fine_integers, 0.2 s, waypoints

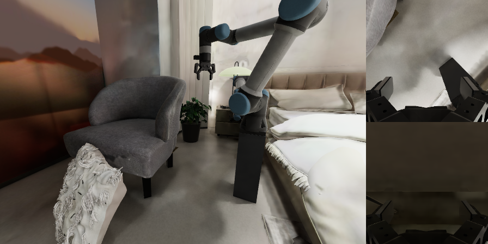R 250 -802 168, 9 -57 -82, -99 -17 0, 85. L 322 249 699, -3 -1 -100, -65 -76 2, 85. Camera -26 1219 664, 45 -86 -24, -88 -47 0
25023,-80214,16809,20430,-17237,6418,8491,32207,24900,69938,29330,-10815,-412,8495

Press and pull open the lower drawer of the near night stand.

24749,-78225,15793,20423,-17232,6405,8493,32210,24898,69945,29330,-10815,-410,8494
